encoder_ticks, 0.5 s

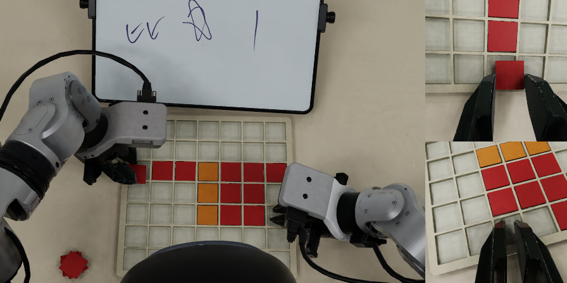R joints -25 -66 37 -13 34 24 39, 253 -102 14, 22 68 -70, 95 -30 1, 8. L joints -72 34 -61 37 -10 24 -76, 317 81 23, -14 -38 -91, -99 3 14, 24. Camera -4 7 864, 39 -3 -92, -4 -100 2
1763,1301,2470,1901,2430,2320,2490,8,1231,2434,1352,2471,1931,2319,1182,24

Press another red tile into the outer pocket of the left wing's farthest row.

1757,1302,2476,1902,2431,2335,2496,8,1226,2426,1350,2484,1934,2309,1187,13
